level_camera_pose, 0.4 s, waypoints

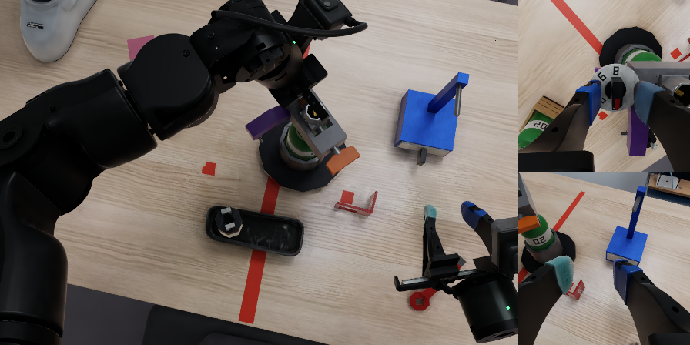R 218 611 75, -14 47 87, 99 1 15, 35. L 38 619 246, 21 96 16, 58 1 -81, 23. Camera 821, 0 98 19, 100 0 0
R554653269486547587599501515035 L509655312521596516558501419023

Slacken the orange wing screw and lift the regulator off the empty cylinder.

R554653269486547587599501515036 L510647311522596516558500419024
